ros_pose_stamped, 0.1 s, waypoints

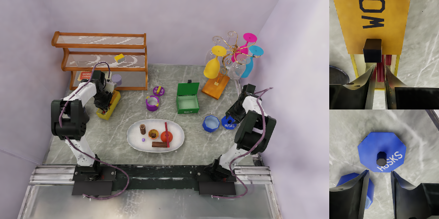R 298 -427 57, 17 -18 -97, -72 -69 0, 33. L 349 298 54, 20 -8 -98, -30 -95 2, 11. Camera -156 5 976, 48 -4 -87, 0 -100 5
right_pose: {position: {x: 0.2975, y: -0.4274, z: 0.0569}, orientation: {x: 0.913, y: -0.388, z: 0.116, w: 0.049}}
right_gripper: {position: 0.0334}
left_pose: {position: {x: 0.3493, y: 0.2979, z: 0.0538}, orientation: {x: 0.983, y: -0.150, z: 0.107, w: 0.025}}
left_gripper: {position: 0.0109}

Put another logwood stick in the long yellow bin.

right_pose: {position: {x: 0.2975, y: -0.4265, z: 0.0569}, orientation: {x: 0.911, y: -0.392, z: 0.118, w: 0.048}}
right_gripper: {position: 0.0338}
left_pose: {position: {x: 0.3537, y: 0.3009, z: 0.0565}, orientation: {x: 0.981, y: -0.154, z: 0.120, w: 0.019}}
left_gripper: {position: 0.0000}
